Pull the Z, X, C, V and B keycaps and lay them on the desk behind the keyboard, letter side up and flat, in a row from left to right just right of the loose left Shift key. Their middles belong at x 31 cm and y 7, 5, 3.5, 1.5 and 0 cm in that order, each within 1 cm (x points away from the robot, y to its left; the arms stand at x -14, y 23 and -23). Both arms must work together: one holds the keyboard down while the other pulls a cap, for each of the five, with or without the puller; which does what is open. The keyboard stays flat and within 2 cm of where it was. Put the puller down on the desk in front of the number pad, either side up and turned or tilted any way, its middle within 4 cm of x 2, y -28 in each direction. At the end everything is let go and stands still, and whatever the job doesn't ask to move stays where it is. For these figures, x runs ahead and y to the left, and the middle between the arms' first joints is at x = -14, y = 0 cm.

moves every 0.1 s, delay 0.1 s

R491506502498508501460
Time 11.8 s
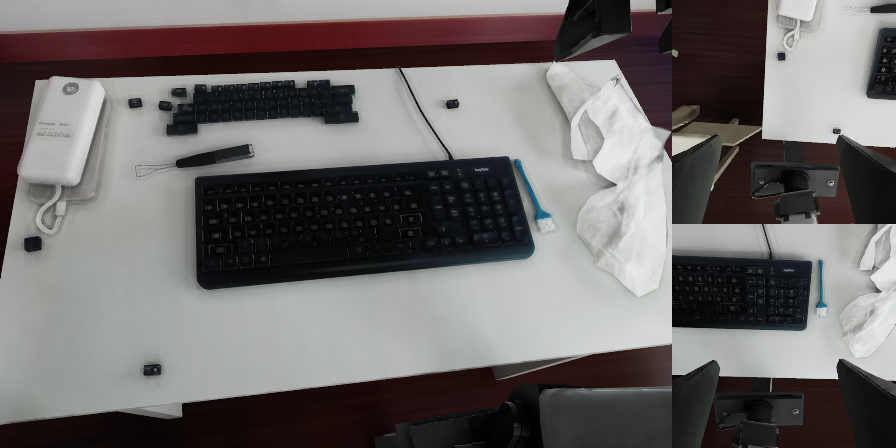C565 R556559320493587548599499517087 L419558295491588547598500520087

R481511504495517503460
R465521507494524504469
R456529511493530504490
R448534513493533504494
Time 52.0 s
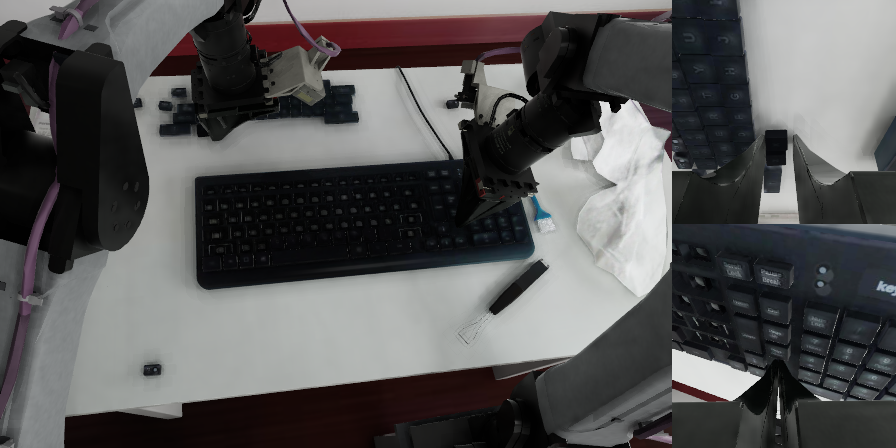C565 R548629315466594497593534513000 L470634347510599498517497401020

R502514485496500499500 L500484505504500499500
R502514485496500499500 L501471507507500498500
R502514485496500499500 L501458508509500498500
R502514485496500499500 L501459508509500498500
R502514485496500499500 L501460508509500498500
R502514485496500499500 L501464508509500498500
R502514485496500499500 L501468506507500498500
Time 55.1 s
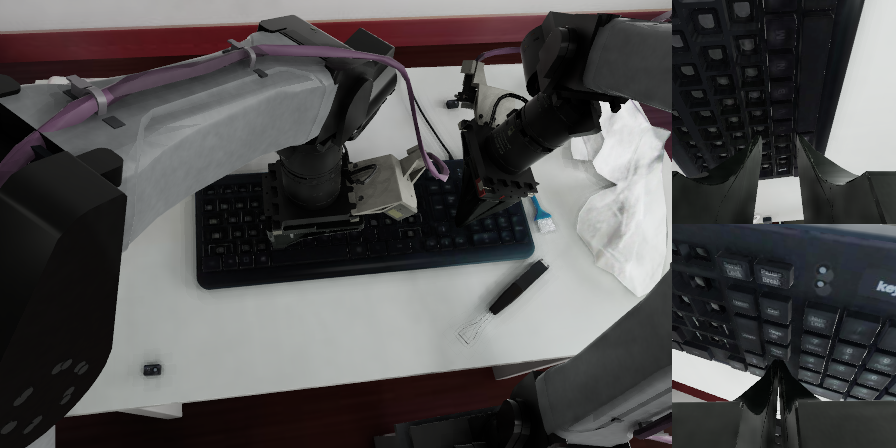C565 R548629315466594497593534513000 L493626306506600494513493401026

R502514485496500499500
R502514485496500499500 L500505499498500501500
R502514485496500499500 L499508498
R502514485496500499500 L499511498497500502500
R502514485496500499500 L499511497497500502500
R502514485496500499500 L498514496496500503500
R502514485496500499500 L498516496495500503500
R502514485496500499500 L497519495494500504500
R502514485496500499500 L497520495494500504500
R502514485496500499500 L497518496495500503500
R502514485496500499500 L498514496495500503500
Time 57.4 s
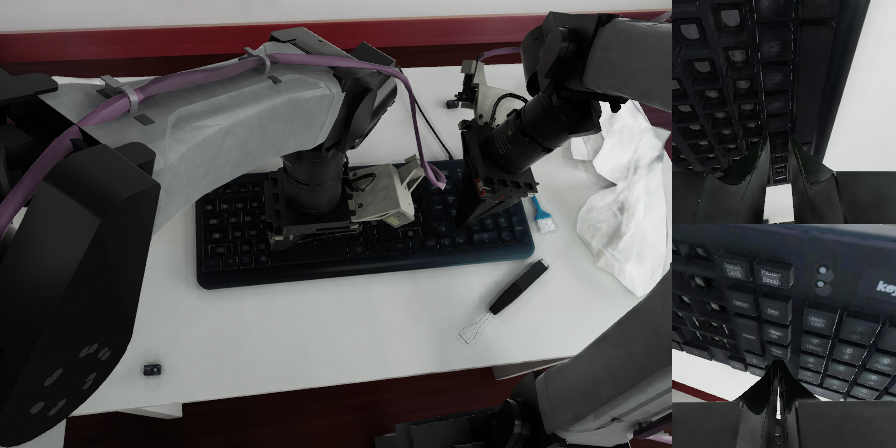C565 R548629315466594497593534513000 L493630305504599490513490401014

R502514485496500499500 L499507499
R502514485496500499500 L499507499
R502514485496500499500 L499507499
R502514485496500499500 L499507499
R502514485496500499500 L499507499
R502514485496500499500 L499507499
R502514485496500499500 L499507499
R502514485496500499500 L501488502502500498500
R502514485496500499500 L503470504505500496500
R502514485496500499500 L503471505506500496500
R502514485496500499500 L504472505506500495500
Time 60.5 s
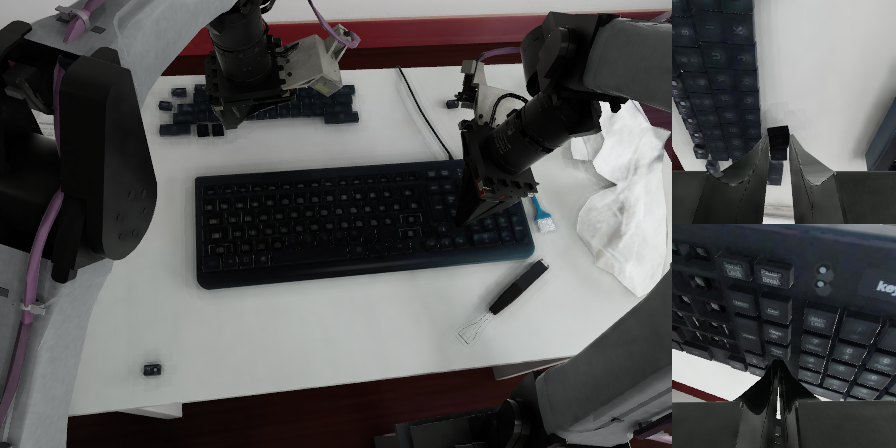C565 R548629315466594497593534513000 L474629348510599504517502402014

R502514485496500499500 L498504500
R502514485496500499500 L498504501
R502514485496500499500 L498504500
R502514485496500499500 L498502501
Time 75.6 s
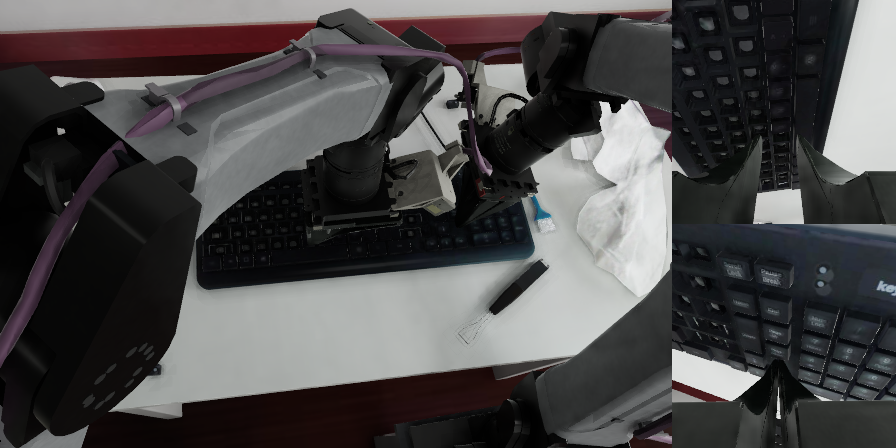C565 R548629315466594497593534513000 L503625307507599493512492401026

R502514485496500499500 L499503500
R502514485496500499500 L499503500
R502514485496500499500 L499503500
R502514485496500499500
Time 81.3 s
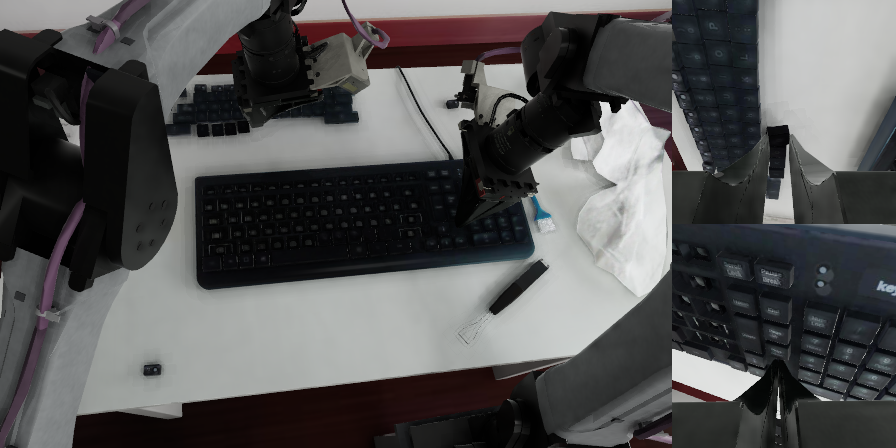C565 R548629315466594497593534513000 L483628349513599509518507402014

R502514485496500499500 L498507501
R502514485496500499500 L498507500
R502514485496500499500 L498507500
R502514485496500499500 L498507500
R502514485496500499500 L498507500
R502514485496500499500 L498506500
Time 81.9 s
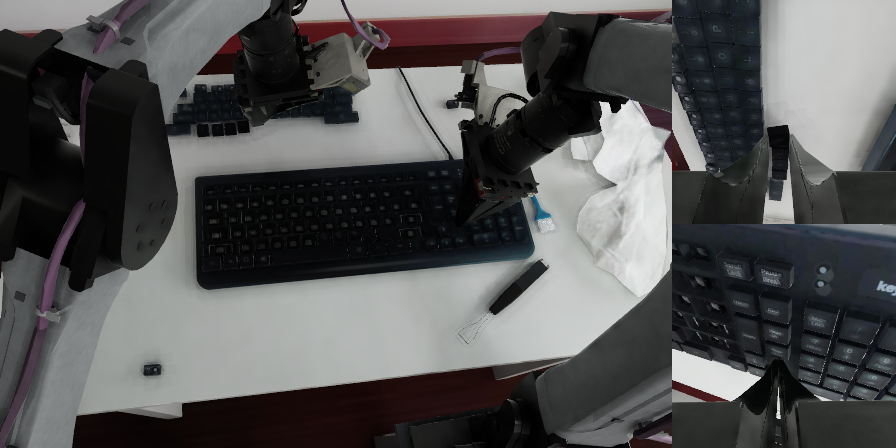C565 R548629315466594497593534513000 L483629349513599510517507402014

R502514485496500499500 L498505501
R502514485496500499500 L498505500
R502514485496500499500 L499503500
R502514485496500499500
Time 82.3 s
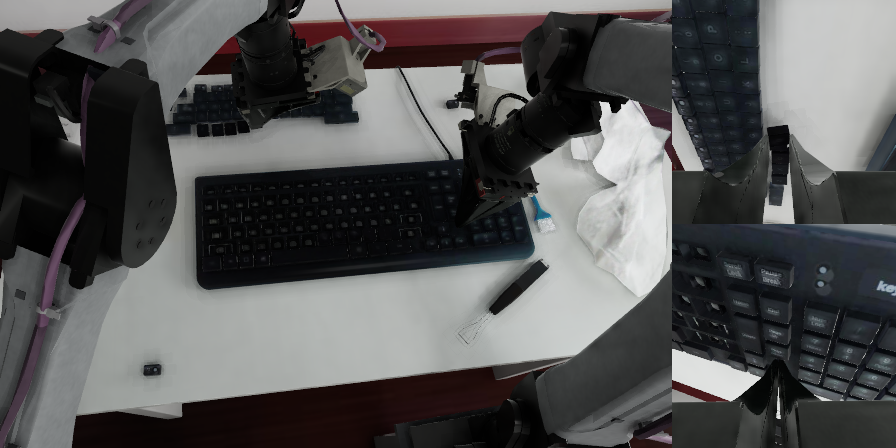C565 R548629315466594497593534513000 L483630349513599508517506402014

R502514485496500499500
R502514485496500499500
R501505492496500499500 L499502500500499501500
R500496500496500499500 L499506499499500501500
R500490501500500495500 L498509498498500501500
R501484504506500492500 L498511497497499501500
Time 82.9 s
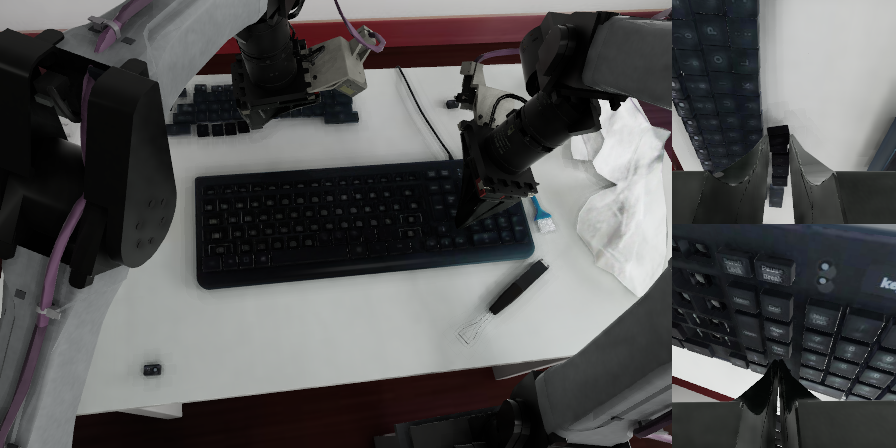C565 R548629315466594494593535512000 L483631349514599508517506402014

R505471503510501489500 L498509497498499501514
R508458503513502487500 L498506498498500501506
R514451504514503486500 L498503498499499501500
R519450508515503485500 L499498500
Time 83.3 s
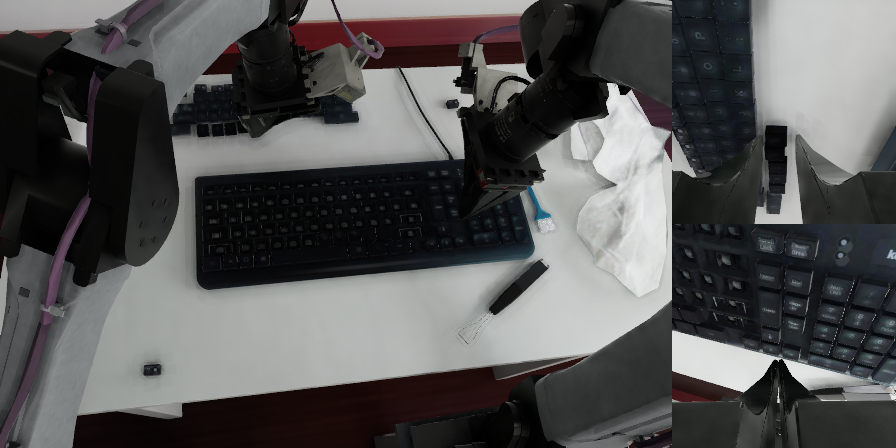C565 R547620315473596501595527517000 L482633349513599507517504402022

R522457508514504485540 L500490502502499500500
R522464506514504484540 L500484503503499499500
R518474503513504484538 L501472505506499498500
R515480502513504485514 L502459507509499498500
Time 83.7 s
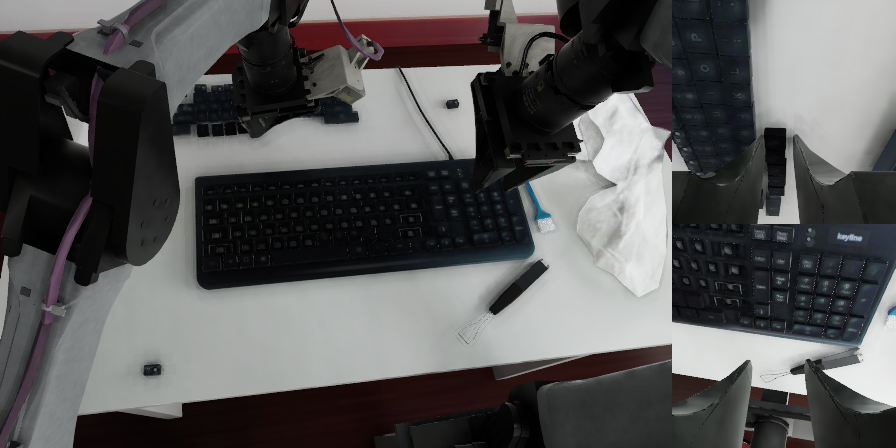C565 R551607317483598514597514519042 L482633349513599506517504402021

R512487500509504488507 L498450501507500496500
R511494500506504492500 L494443495506500493500
R509499499503504494500 L491439487503500492500
R507501499502504496500 L488439481501500491500
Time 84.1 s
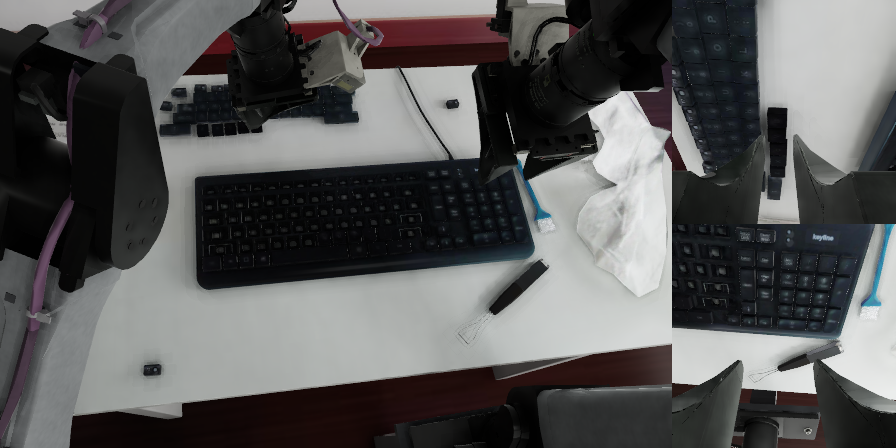C565 R553603317492597521598504520052 L481626348516598508517505402021

R506500499502503497500 L492450483501501491500
R506500498502503497500 L496459486500501491500
R505501497501503497500 L500471491501501493500
R504501497 L502477495502501495500
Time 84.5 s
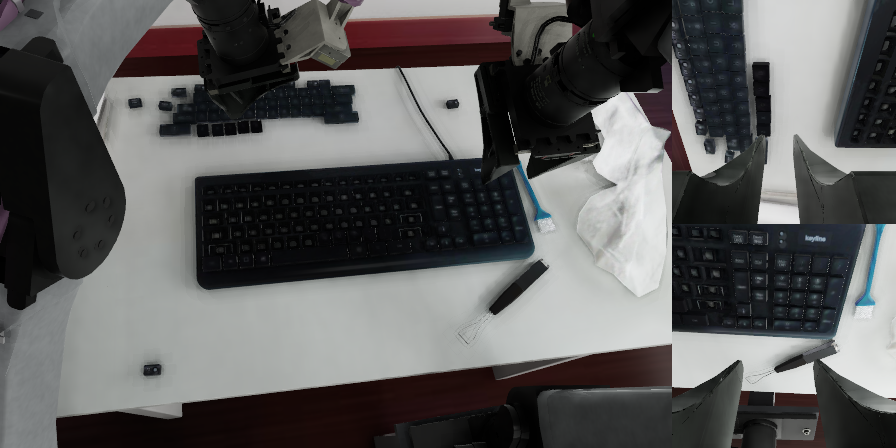C565 R554603317494597523598502518052 L478616343523597505518501402021

R502501498 L503478499504501497500
L502478499504501498500
L501478499504501498500
L501478499504500498500
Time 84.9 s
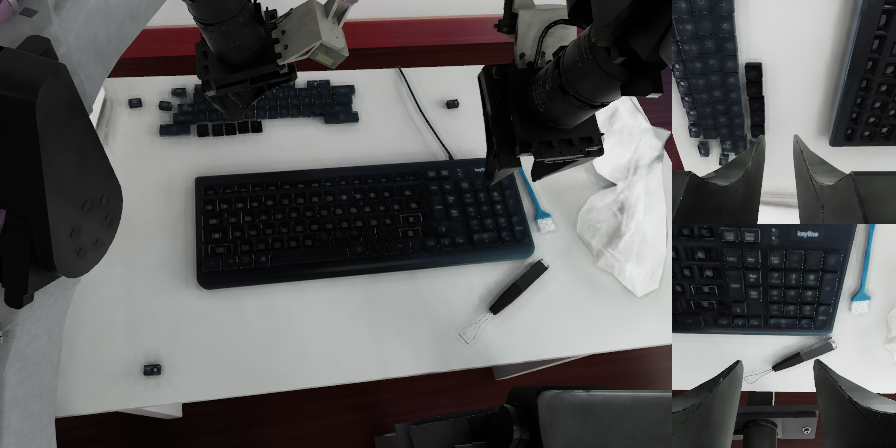C565 R555603317496597523599500516052 L478616342525597504518499402021

L501480500504500499500
L500485500
L500493500
hold
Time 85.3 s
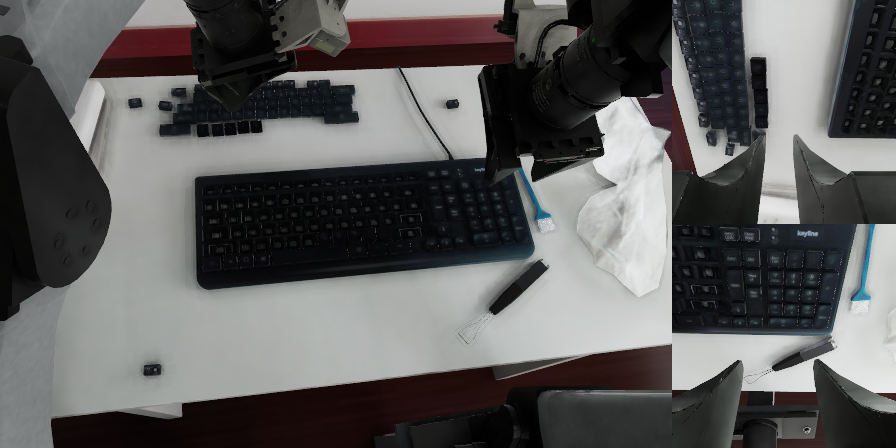C565 R555603317496597523599500516052 L478611342526596507518502402021

hold
hold
hold
hold
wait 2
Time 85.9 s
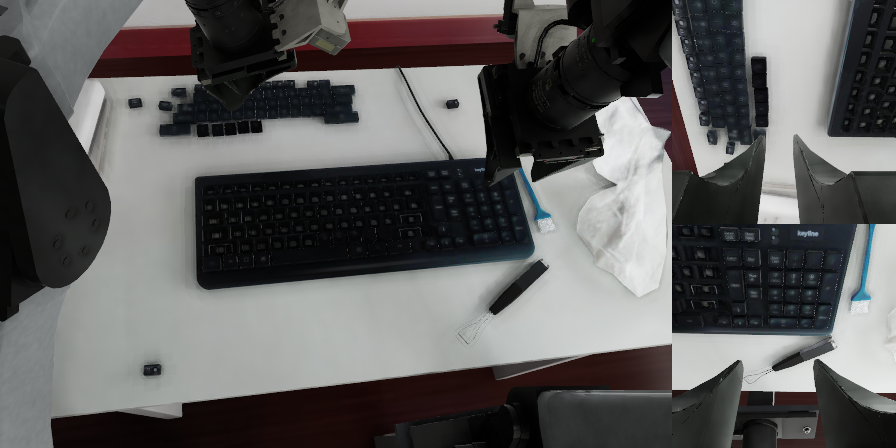C565 R555603317496597523599500516052 L478610342526596507518503402021

hold
hold
hold
hold
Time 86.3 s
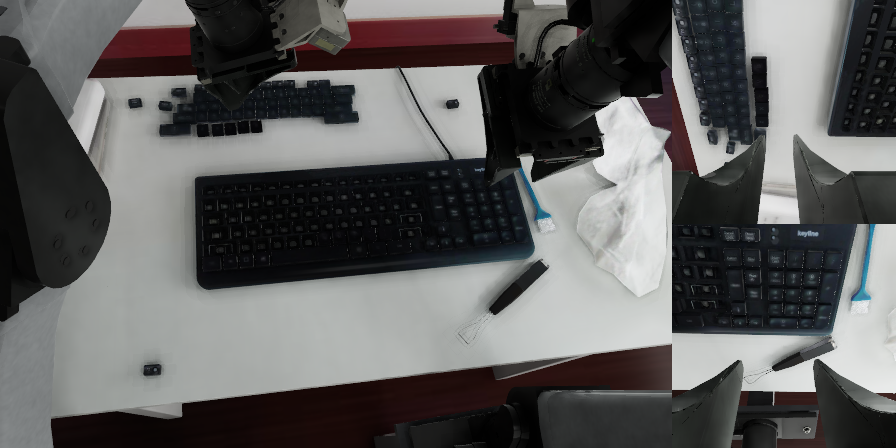C565 R555603317496597523599500516052 L478610342526596507518503402021

hold
hold
hold
hold
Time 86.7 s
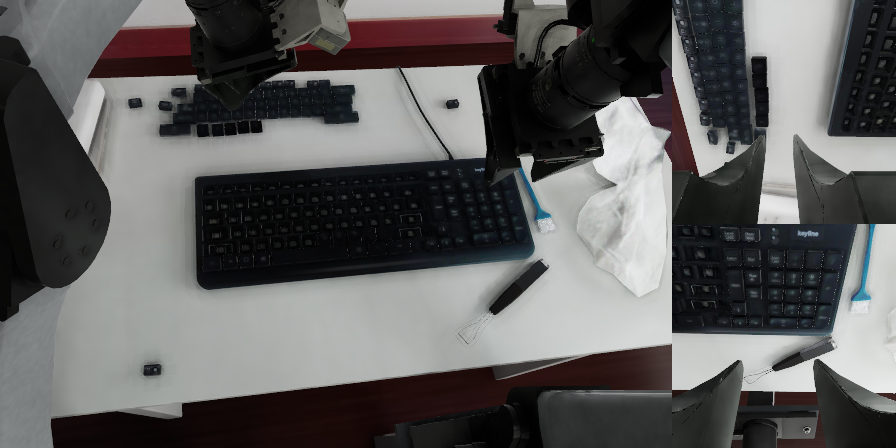C565 R555603317496597523599500516052 L478610342526596507518503402021

done
